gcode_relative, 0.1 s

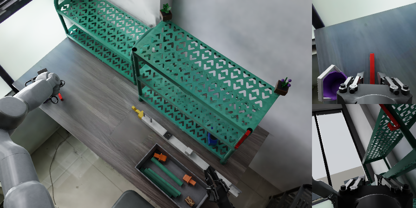R 467 -47 227, 34 83 45, 92 -20 -33, 24. L 397 818 23, 18 49 -85, 94 -35 0, 34. Camera 155 -40 1320, 34 27 -90, 62 -79 0

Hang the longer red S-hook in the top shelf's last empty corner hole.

T2 G91 G1 X0.5 Y1.7 Z-1.9 A0.1 B0.1 C-0.2 S34.1
